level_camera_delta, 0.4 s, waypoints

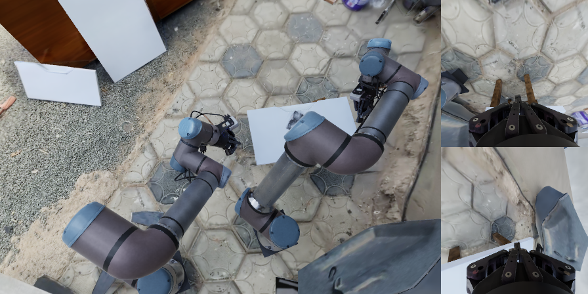R 594 1031 475, 4 78 -63, 12 -63 -77, 1. L 73 1076 385, 60 79 10, -11 -4 99, 0. Camera 1343, 0 95 32, 100 0 0

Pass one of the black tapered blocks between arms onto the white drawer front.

R362474472516465539566 L356516408482485512563
